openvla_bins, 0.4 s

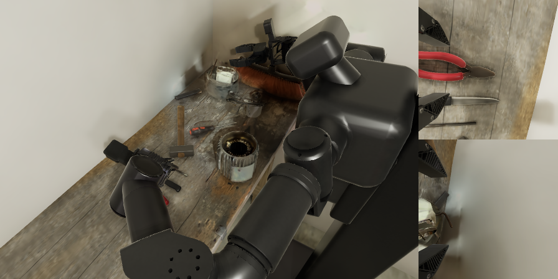R 87 -356 1174, -92 0 40, 29 -69 67, 103. L -205 160 883, -25 41 88, 45 -75 48, 76. Camera 816, -1 -69 -72

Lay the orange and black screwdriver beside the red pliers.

128 128 128 128 128 128 255 129 128 128 128 128 128 191
